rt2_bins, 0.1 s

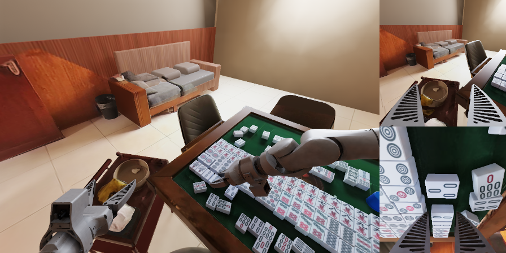R 451 -95 7, 38 44 -82, -76 65 0, 58. L 343 269 141, 93 2 -37, 2 -100 -2, 118. Base. Camera 49 25 583, 81 0 -59, 0 -100 0

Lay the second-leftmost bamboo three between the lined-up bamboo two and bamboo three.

0 127 127 132 128 129 128 134 128 128 128 128 128 128 3 128 128 128
